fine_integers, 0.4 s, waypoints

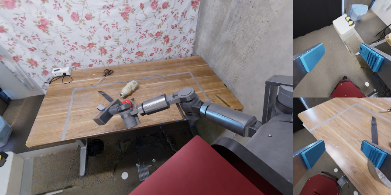R 584 -126 141, 66 25 -71, 36 -93 0, 74. L 477 456 158, 49 39 -78, 62 -79 -1, 73. Base. Head -38 48. Camera 44 -49 813, 53 -41 -74, -61 -79 0
58383,-12613,14105,-27424,-5052,-11222,7400,47659,45623,15807,-26211,-9001,-9164,7302,0,0,0,-6634,8364

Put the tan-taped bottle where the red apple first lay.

58369,-12585,14099,-27421,-5059,-11219,7400,47657,45613,15811,-26208,-8989,-9146,7394,344,243,375,-6624,8368
